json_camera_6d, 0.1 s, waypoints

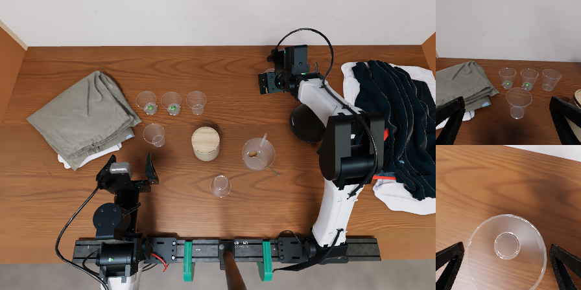R 196 -234 852, -16 -30 94, 97 -23 10, 95. L -233 35 638, -6 -90 43, 100 -6 1, 95. Camera 786, 0 -33 -94
{"right": {"position": [0.196, -0.234, 0.852], "rotation": [-0.182, -0.926, -0.330, 0.969, -0.226, 0.097], "gripper": 0.095}, "left": {"position": [-0.233, 0.035, 0.638], "rotation": [-0.011, -0.430, -0.903, 0.998, -0.056, 0.014], "gripper": 0.095}}

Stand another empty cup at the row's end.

{"right": {"position": [0.195, -0.236, 0.860], "rotation": [-0.182, -0.924, -0.337, 0.970, -0.225, 0.091], "gripper": 0.096}, "left": {"position": [-0.233, 0.035, 0.638], "rotation": [-0.011, -0.429, -0.903, 0.998, -0.056, 0.014], "gripper": 0.095}}
